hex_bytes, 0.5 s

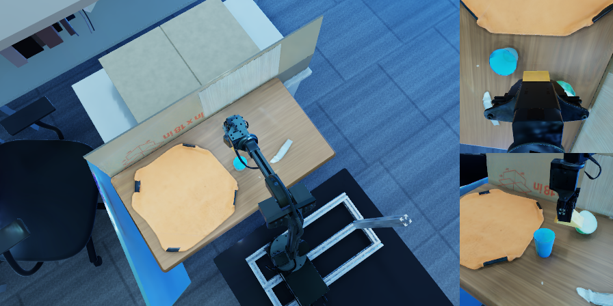R 17 876 275, 1 100 0, -69 1 73, 35. Camera 960, 0 96 26, 100 0 0

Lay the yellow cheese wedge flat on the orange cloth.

E1C87E93B7F38227FEB9A
